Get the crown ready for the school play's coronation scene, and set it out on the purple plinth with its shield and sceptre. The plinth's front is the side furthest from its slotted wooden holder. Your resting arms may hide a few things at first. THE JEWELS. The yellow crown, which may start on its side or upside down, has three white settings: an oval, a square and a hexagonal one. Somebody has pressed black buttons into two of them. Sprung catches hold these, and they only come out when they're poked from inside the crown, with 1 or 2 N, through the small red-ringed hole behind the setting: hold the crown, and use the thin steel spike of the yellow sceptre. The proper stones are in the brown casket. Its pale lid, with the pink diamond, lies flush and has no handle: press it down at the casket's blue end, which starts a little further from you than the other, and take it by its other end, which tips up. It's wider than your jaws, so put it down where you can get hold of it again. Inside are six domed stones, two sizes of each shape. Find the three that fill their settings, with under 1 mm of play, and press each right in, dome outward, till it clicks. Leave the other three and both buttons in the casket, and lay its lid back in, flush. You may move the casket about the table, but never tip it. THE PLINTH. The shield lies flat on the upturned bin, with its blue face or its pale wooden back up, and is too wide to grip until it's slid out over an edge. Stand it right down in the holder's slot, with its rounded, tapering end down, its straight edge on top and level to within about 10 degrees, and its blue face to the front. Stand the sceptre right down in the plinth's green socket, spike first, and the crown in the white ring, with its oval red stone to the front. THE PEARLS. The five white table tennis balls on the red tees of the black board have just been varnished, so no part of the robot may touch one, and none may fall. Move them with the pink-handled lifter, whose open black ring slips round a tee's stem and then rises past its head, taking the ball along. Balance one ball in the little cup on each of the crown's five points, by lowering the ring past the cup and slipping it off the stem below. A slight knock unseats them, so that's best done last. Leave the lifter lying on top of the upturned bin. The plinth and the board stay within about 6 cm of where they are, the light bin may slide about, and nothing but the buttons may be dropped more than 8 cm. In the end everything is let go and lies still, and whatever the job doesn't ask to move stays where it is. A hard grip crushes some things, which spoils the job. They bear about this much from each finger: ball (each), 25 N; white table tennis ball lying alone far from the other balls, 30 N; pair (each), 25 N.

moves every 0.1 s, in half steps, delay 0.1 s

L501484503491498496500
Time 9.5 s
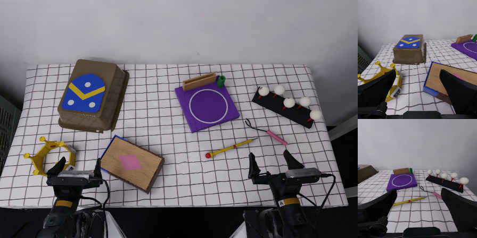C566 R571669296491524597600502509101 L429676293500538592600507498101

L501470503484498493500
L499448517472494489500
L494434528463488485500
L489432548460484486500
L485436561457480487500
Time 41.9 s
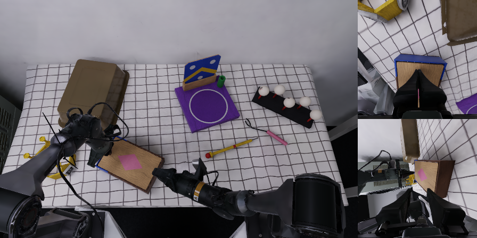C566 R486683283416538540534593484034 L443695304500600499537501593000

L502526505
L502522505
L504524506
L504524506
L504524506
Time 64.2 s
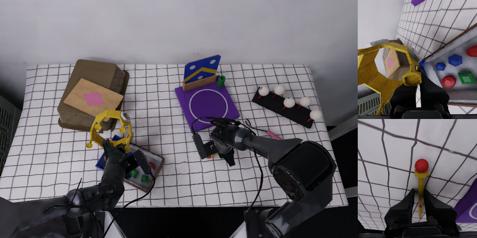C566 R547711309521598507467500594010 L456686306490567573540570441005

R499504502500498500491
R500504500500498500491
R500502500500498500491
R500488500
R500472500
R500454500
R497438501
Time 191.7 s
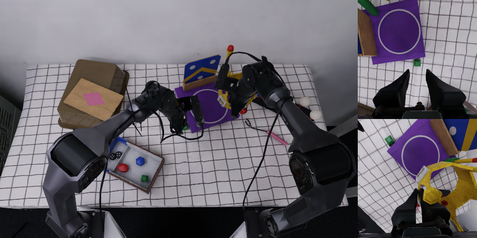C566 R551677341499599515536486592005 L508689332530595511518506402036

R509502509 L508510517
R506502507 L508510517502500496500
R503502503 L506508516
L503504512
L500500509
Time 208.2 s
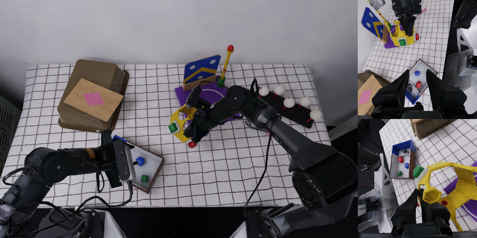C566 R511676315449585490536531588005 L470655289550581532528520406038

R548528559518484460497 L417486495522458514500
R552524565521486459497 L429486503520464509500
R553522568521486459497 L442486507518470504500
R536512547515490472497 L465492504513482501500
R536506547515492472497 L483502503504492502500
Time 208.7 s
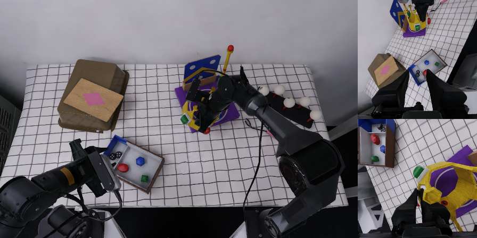C566 R522683328475597499533509594005 L456650288535576555548535420038

R537504550515492472497 L495506502
R531502547513494475497 L499506502
R529506544511494476497 L502506501
R523508537507496479497 L502506501
R518508532506496481497 L502506501
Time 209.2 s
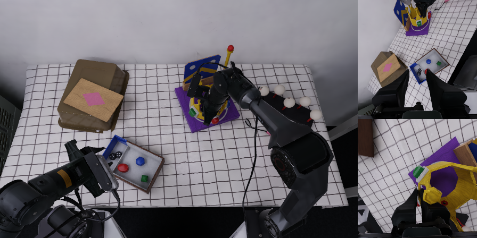C566 R528685336490599504530499596005 L455650288534576555548536420038

R514506526507496485497 L502504501
R508506517502498490497
R500508511501498494497
R497510507498498495497
R497510507
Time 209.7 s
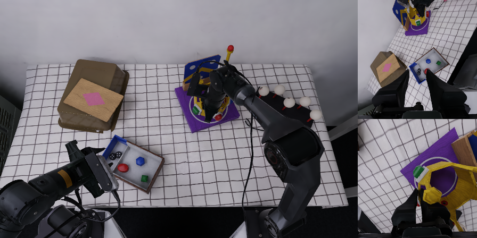C566 R530688339496600504528497596005 L455651288534577554548536420038

R498510505497498497497
R498508505
R498504505500498496497
R498498505
R498494505
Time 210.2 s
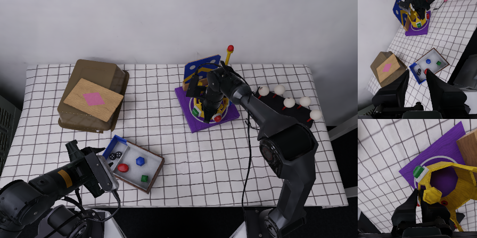C566 R530691340498600502528499596005 L456651288535576555548536420038

R496492505
R497492503
R497492503
R497494503
R499496502
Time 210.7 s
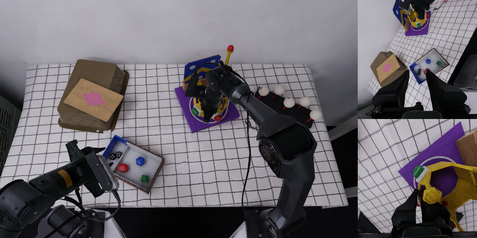C566 R530691340499600502528498596005 L456651288535576555548536420038

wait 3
R500506500
R499512502498502499497
R497514501
R497516501496502498497
R497516501
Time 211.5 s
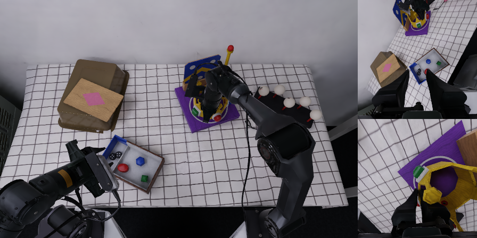C566 R530693340500600501528499596005 L456651288535576555548536420038

R498514504
R498514504498500499497
R499510502
R499506502
R499502502500500500514
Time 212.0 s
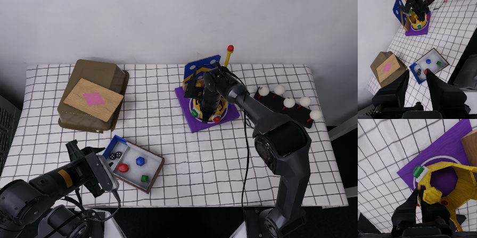C566 R530695340501600500528500596005 L456651288535576555548536420038

R499502502500500500509
hold
hold
hold
hold
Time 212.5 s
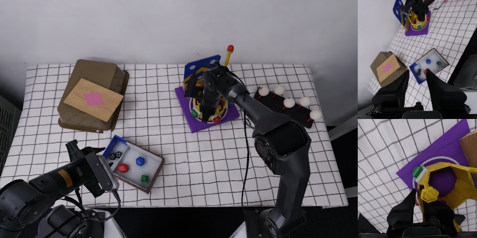C566 R529695341501600500528500596013 L456651288535576555548536420038

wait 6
R500478500504500502500
R500456500
R500428500513500506500
R500404500520500509500
R486432483515494507500
R474470460504488502500
R460518447499478497508
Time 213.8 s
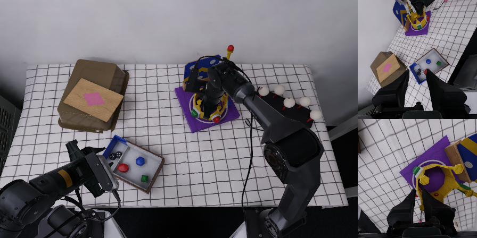C566 R527682339496600508526493596013 L456651288535576555548536420038

R454540446500472496508
R466532467503478497500
R462530492512476499506
R454534505519474502506
R451538517523470502506
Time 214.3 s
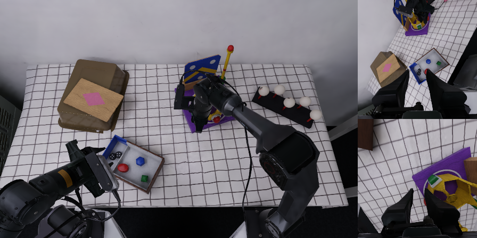C566 R518691332497599511509489599027 L456651288535576555548536420038

R446542522525468503500
R444536532528468506506
R440532536532468508500
R434524540534466511505
R429520540538464513500
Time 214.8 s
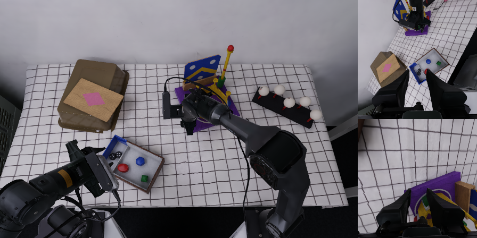C566 R507698337490596527491472596035 L456651288535576554548536420038

R425512539537462515505
R424506536537462515500
R422498531536464516500
R421494528538464517500
R421490524537464519505
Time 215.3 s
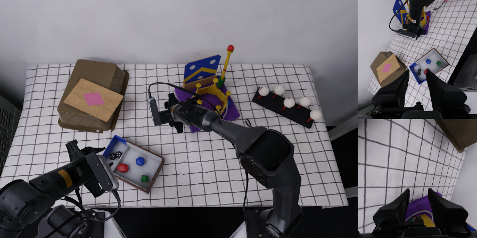C566 R492700344471585545473448581039 L456651288535576555548536420038

R421486519537464519505
R422480513537464521500
R420476508535464520500
R420472501534464522500
R423470496536464523500
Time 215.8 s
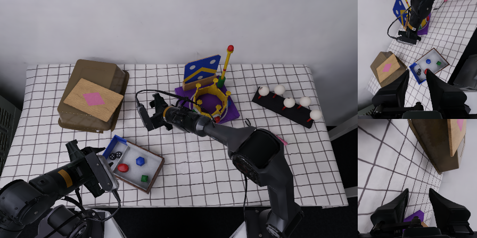C566 R475697347446566553464425556044 L456651288535576554548536420038

R424466490535464525500
R427464487535464525500
R430464479532466526500
R438464476531468525500
R454468481525476518500
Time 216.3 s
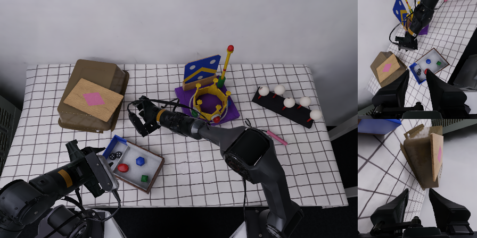C566 R462692345427546551467411533044 L456651288535576554548536420038

R463470481521480516500
R469474482518482515500
R471474482515482516500
R475476482514484513500
R480476486512488512500
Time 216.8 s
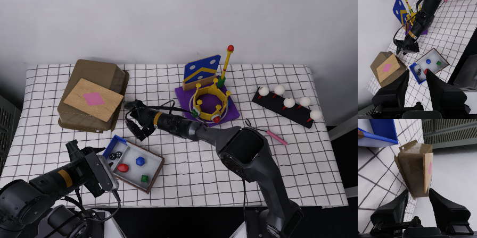C566 R456689342418535545471406520044 L456651288535576554548536420038

R483476490512490512500
R483476488510490511500
R483478488510490511500
R483478488510490511500
R486480492509492509500
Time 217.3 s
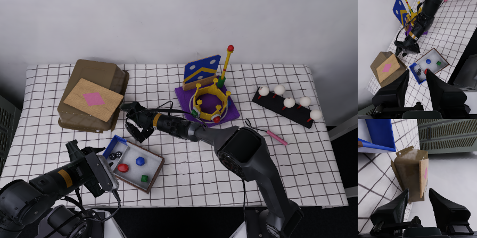C566 R454688340414528542476404514044 L456651288535576554548536420038

R490482493507494508500
R493484497505496504500
R495484498505498504500
R494484499505498504500
R496484500505498504500
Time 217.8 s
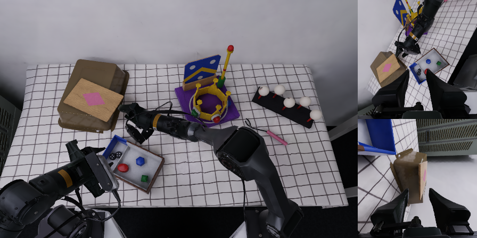C566 R453687339412526541476403511044 L456651288535576554548536420038

R496486500
R497490501
R497492501
R500496500
hold
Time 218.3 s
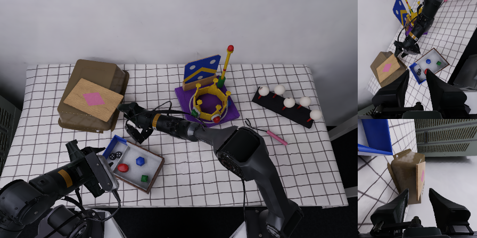C566 R452686339412524540478403510044 L456651288535576554548536420038

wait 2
R482506510
R463512518499504502500
R452518524
R449526525
R458526525495504496500
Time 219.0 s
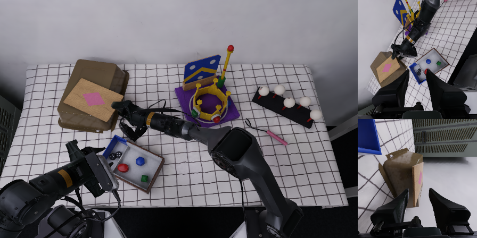C566 R445686342411521541480402507044 L456651288535576554548536420038

R466522522495504498500
R481518513495502498476
R493516506495502498476
R499514502495502496488
R501512503
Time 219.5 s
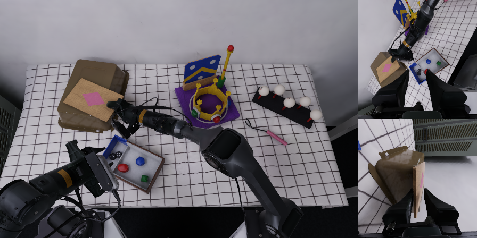C566 R440688344412522541479402508021 L456651288535576554548536420038

R501508503
R502508501
R502508501
R500492500498500499494
R500476500498500499494
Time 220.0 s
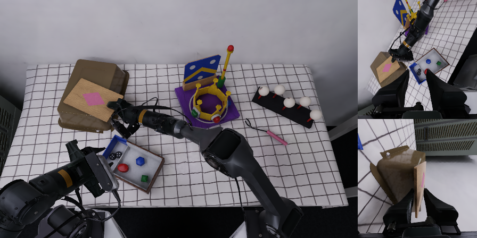C566 R441689345412524542478403510016 L456651288535576554548536420038

R497462501500500500493
R497448501502500501495
R495438502501500503495
R492434503
R495448502503500503493
